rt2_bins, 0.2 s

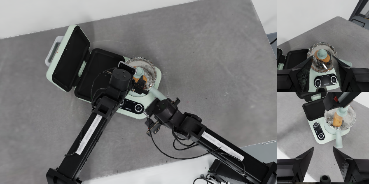R 282 -83 187, 43 30 -85, 58 -81 1, 61. L 439 -35 227, 59 -47 -65, -62 -78 0, 54. Camera 123 12 1120, 26 -5 -96, -20 -98 0

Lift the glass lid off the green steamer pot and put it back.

0 128 128 128 128 128 128 74 128 127 128 128 128 127 95
